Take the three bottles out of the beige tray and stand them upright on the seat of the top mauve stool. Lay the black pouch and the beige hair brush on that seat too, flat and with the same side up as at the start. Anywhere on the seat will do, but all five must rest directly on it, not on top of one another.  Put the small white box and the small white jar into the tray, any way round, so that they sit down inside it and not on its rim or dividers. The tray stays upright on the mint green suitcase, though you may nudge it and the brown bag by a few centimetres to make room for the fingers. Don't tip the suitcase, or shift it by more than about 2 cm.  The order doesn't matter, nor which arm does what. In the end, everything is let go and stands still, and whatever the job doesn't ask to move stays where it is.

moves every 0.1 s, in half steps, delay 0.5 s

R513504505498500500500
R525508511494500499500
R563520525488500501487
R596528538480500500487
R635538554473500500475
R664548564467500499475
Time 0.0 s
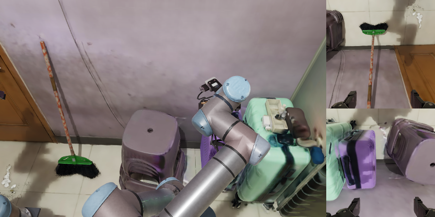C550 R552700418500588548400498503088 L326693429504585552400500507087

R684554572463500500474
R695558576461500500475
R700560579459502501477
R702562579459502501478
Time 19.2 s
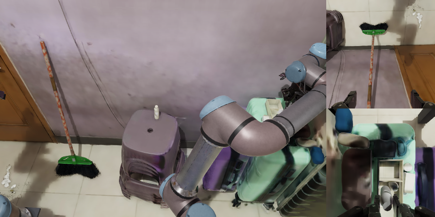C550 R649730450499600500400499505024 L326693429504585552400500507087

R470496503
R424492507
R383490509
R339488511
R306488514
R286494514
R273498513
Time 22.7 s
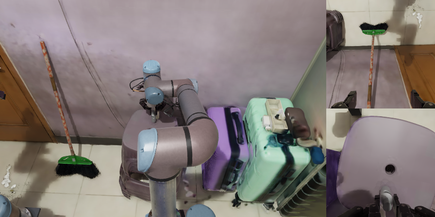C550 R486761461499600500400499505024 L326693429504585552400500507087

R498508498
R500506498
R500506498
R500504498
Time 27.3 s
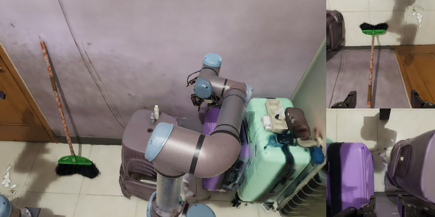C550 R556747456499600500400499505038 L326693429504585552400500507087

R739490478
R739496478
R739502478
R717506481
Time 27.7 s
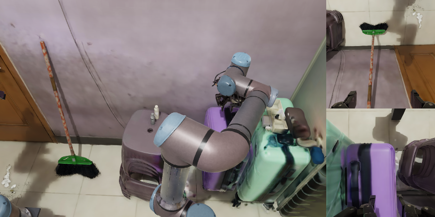C550 R585745454499600500400499505038 L326693429504585552400500507087

R695510484
R653510487
R616510489
R578508493
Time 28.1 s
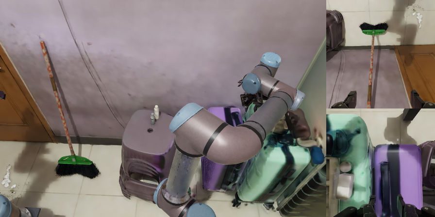C550 R614743452499600500400499505038 L326693429504585552400500507087

R552506495
R530504497
R516502499
R508500498
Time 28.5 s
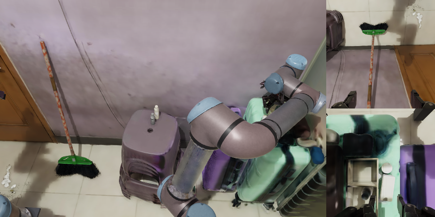C550 R636744450499600500400499505038 L326693429504585552400500507087

R504500499
hold
hold
hold
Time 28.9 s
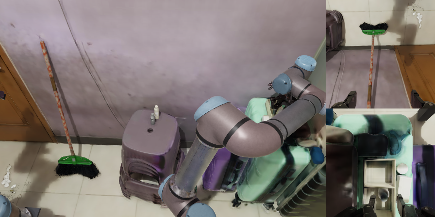C550 R642745450499600500400499505038 L326693429504585552400500507087

hold
R498512500
R498524500
R498534500
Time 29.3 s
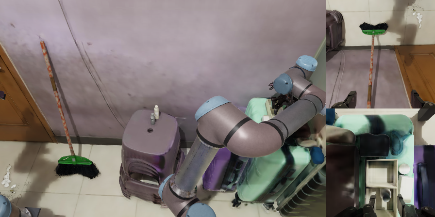C550 R643745450499600500400499505038 L326693429504585552400500507087

R498542500
R498536500
R498530500
R498520500
R498512500
R498508500500500500461
R498504500500500500461
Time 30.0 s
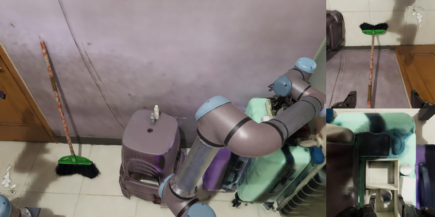C550 R643749450499600500400499505038 L326693429504585552400500507087

R498502500500500500461
hold
R498486500500500500476
R498472500500500500476
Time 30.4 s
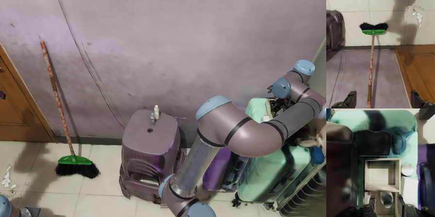C550 R643751450499600500400499505038 L326693429504585552400500507087

R498446498500502500477
R500420500
R500418500
R500424500
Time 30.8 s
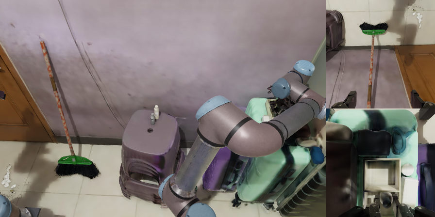C550 R643751450499600500400500505023 L326693429504585552400500507087

R500442500
R500458500
R500472500
R500482500
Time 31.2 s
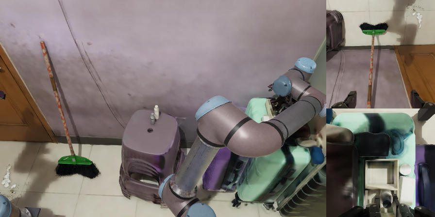C550 R643747450499600500400499505023 L326693429504585552400500507087

R500488500
R500492500
R500494500
R500496500
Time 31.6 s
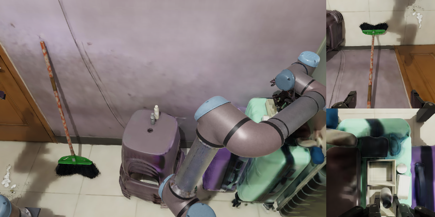C550 R643740450499600500400499506023 L326693429504585552400500507087

hold
hold
hold
hold
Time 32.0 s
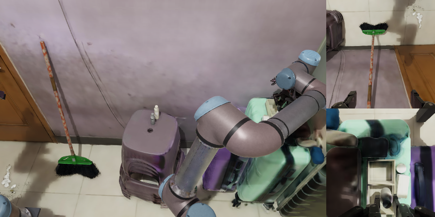C550 R643738450499600500400499506023 L326693429504585552400500507087

hold
R484500500
R467498499
R419492495
R377488492
R334486489
R301486488
R280492487
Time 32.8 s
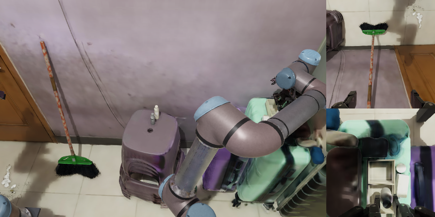C550 R642738450500600500400500506023 L326693429504585552400500507087

R269496485
R263504484
R261510483
R259520483
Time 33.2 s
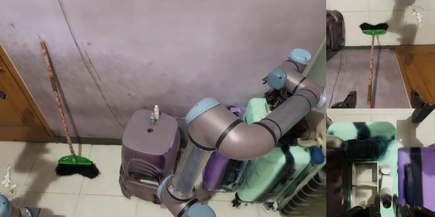C550 R629736449500600500400500506023 L326693429504585552400500507087

R259526483
R261532483
R261538483
R261542483
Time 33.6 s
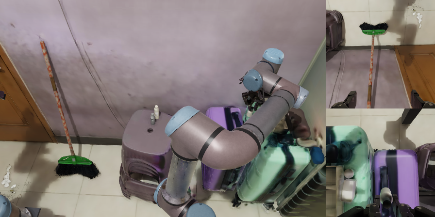C550 R602735448500600500400500506023 L326693429504585552400500507087

R263544483
R263546483
R263546483
R263546483
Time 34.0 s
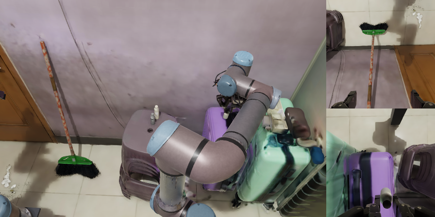C550 R573737446500600500400500506023 L326693429504585552400500507087

R263546483
R260546481
R260548481
R262550481
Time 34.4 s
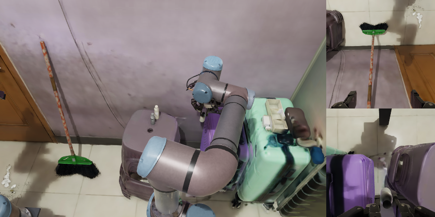C550 R541743445500600500400500506023 L326693429504585552400500507087

R263550483
R289562483
R315570487
R362584489
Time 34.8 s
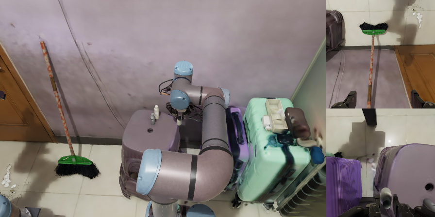C550 R516747443500600500400500506023 L326693429504585552400500507087

R404594492
R441588494
R468578495
R483558496
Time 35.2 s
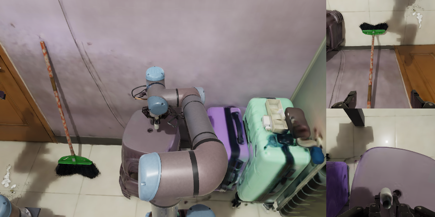C550 R488753441500600500400500506023 L326693429504585552400500507087

R491542498
R495526497
R498518498
R500510498
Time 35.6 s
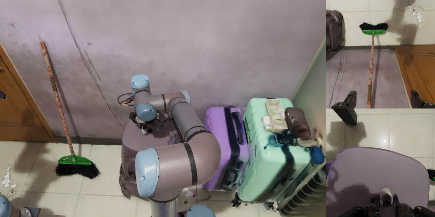C550 R474764440500600500400500506023 L326693429504585552400500507087

R500508498
R500506498
R500506498
R500506498
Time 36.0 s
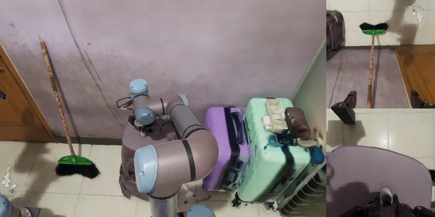C550 R473768440500600500400500506023 L326693429504585552400500507087

R500506498
R500504498
hold
hold
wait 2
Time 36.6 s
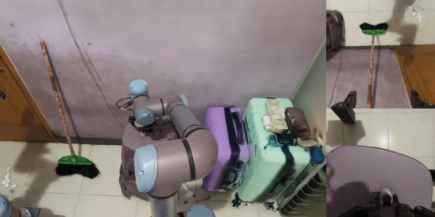C550 R473769440500600500400500506023 L326693429504585552400500507087

R500500500500498500514
R500500500500498500513
R500500500500498500513
R500500500500500500513
R500500500500500500508
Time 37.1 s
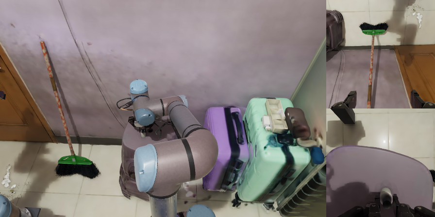C550 R473770440500600500400500506023 L326693429504585552400500507087

hold
hold
hold
hold
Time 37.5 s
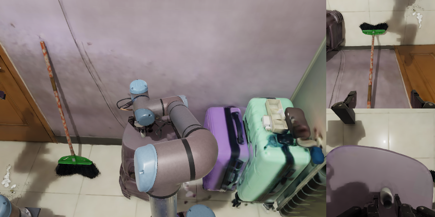C550 R473770440500600500400500505032 L326693429504585552400500507087

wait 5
R500484500
R500470500
R516444500
R532420505
R576422510
R616428515
R658444519502500500495
R689456522502500500495
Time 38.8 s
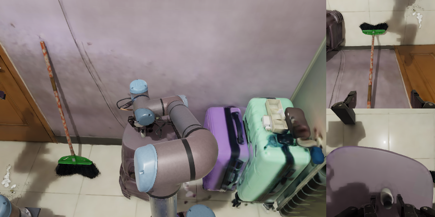C550 R473768440500600499400500505036 L326693429504585552400500507087

R710466522500500500493
R720472521
R726474520500500500495
R728476520500500500495
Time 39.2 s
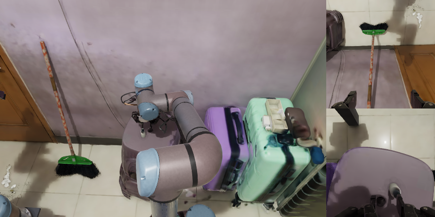C550 R481760441500600499400500505036 L326693429504585552400500507087

R728476520500500500495
R728476520500500500495
R728474522502500500494
R730474523502500500495
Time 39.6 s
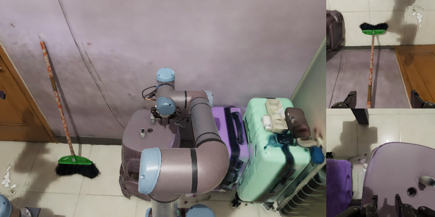C550 R508755444499600500400499506029 L326693429504585552400500507087

R730476523
R730478523
R730478523
R730478523
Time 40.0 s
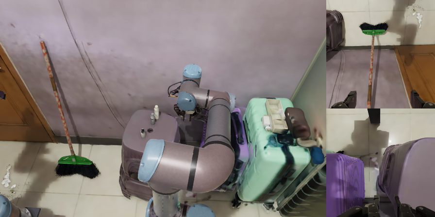C550 R535753447499600500400499506025 L326693429504585552400500507087

R730478521
R730480521
R730484521
R730488521
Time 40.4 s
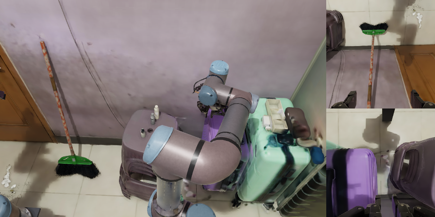C550 R559751450499600500400499506021 L326693429504585552400500507087

R730494521
R728500522
R705504518
R682508515
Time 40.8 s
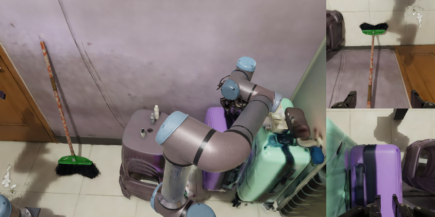C550 R590748453499600500400499506021 L326693429504585552400500507087

R640508512
R608508509
R573506506
R548504504
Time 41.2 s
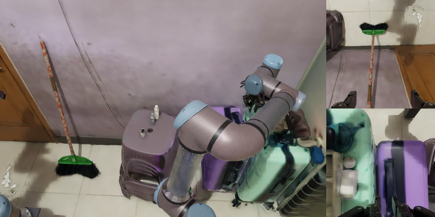C550 R614747456499600500400499506021 L326693429504585552400500507087

R529500502
R516500500
R510498500
R506498499
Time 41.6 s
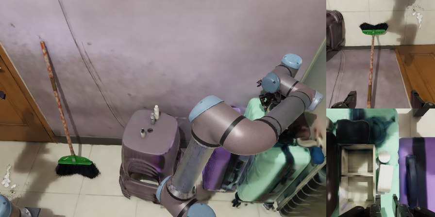C550 R634749458499600500400499506021 L326693429504585552400500507087

R504498499
hold
hold
hold
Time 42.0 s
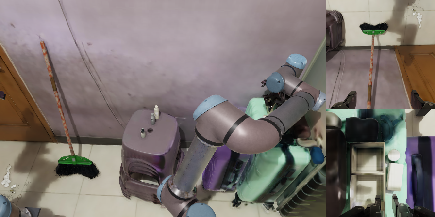C550 R637749458499600500400499506021 L326693429504585552400500507087

hold
R502510500
R500522500
R500530500
R498538500
R498534500
R498528500
R498518500
R498512500
